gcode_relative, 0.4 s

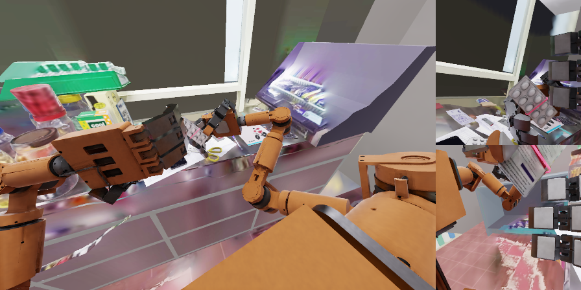R 480 -181 179, -77 64 0, -22 -26 94, 44, tips -130 -50 135, -153 -109 126, -119 -129 129, -97 -155 116. L 454 -27 221, 91 -30 -30, 4 -63 77, 76, tips -133 52 135, -169 138 128, -145 167 126, -117 191 115. Base. Head -28 38. Camera 77 -25 472, 70 -38 -61, -48 -88 0

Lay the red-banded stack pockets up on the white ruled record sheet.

T1 G91 G1 X-19.7 Y56.5 Z6.2 A18.0 B-1.4 C12.6 S42.5
T2 G91 G1 X-21.5 Y-9.9 Z0.9 A3.1 B-9.9 C-7.2 S75.2
